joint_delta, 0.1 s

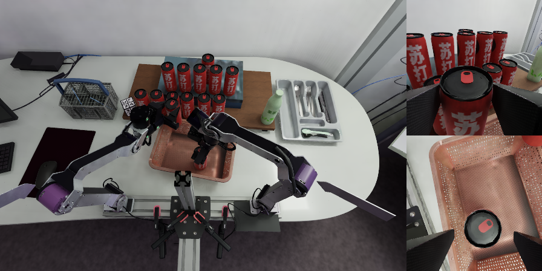R joints 53 86 72 -60 -3 -11, 187 -40 175, 11 23 -97, 90 -43 0, 74. L joints -30 74 38 20 0 1, 351 82 236, 83 -49 -27, -51 -86 0, 55. Camera -158 -47 940, 47 0 -88, 1 -100 0

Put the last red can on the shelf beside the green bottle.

R501506490514501502500 L500500500500500500459
